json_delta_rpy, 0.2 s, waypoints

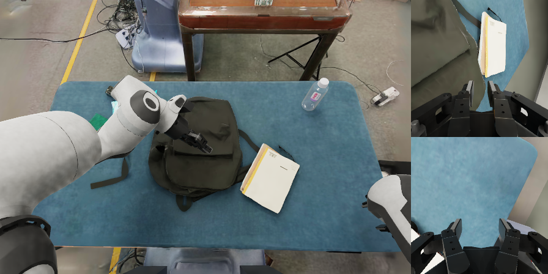R 261 -510 174, 0 0 -100, -93 -36 0, 55. L 479 -21 162, -31 -68 -67, -38 -55 74, 22. Camera 215 -40 855, 40 2 -91, 0 -100 -2

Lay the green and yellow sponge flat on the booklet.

{"right": {"position": {"x": 0.1, "y": 0.4, "z": 0.0}, "rotation": {"roll": 0.3, "pitch": -0.1, "yaw": -0.5}}, "left": {"position": {"x": 0.2, "y": 50.0, "z": 20.0}, "rotation": {"roll": 0.5, "pitch": 0.5, "yaw": -0.9}, "grip": 0.25}}
